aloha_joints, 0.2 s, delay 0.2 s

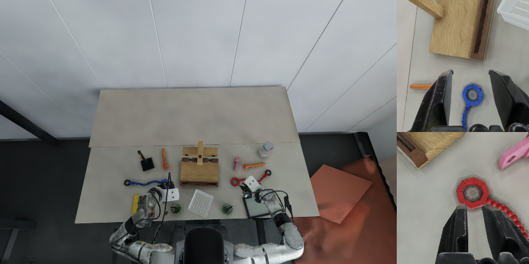R joints -44 -86 57 -2 68 12 26, 302 -198 56, 50 51 -70, 71 -70 -1, 14. L joints -24 69 0 -43 -9 50 -62, 268 138 138, 49 -44 -75, -87 -16 -47, 33. Camera 78 22 1104, 44 1 -90, 3 -100 1
[-0.427, 1.196, -0.008, -0.742, -0.164, 0.877, -1.077, 0.41, -0.764, -1.503, 0.992, -0.034, 1.187, 0.213, 0.457, 0.18]

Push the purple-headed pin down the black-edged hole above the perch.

[-0.721, 1.211, -0.333, -0.600, -0.209, 1.205, -1.175, 0.41, -0.764, -1.503, 0.992, -0.034, 1.187, 0.213, 0.457, 0.18]
